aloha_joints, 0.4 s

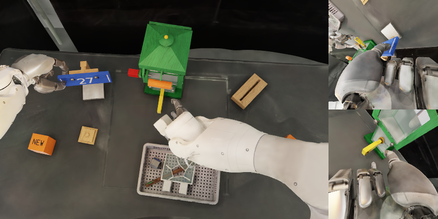R joints 100 -13 -42 83 128 -35 30, 522 -10 66, 80 43 -42, 46 2 89, 44, tips -52 -67 200, -49 -121 200, -25 -77 96, -5 -80 91, 13 -87 82. L joints 100 -42 -50 55 -52 -4 19, 594 315 118, 5 -35 -93, 99 12 1, 8, tips -40 86 191, -40 102 191, -25 77 98, -4 79 93, 14 85 83. Camera 237 13 950, 30 0 -95, 1 -100 0
[1.752, -0.725, -0.875, 0.961, -0.913, -0.078, 0.332, 0.09, -0.040, 0.086, 0.191, -0.040, 0.102, 0.191, -0.025, 0.077, 0.098, -0.004, 0.079, 0.093, 0.014, 0.085, 0.083, 1.747, -0.232, -0.734, 1.455, 2.231, -0.616, 0.516, 0.46, -0.052, -0.067, 0.200, -0.049, -0.121, 0.200, -0.025, -0.077, 0.096, -0.005, -0.080, 0.091, 0.013, -0.087, 0.082]

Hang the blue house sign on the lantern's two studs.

[1.781, -0.737, -0.880, 0.981, -0.919, -0.060, 0.326, 0.00, -0.040, 0.085, 0.191, -0.040, 0.102, 0.191, -0.025, 0.077, 0.098, -0.004, 0.079, 0.093, 0.014, 0.085, 0.083, 1.747, -0.232, -0.734, 1.455, 2.232, -0.616, 0.516, 0.49, -0.052, -0.068, 0.200, -0.049, -0.120, 0.200, -0.025, -0.077, 0.096, -0.005, -0.080, 0.091, 0.013, -0.087, 0.082]
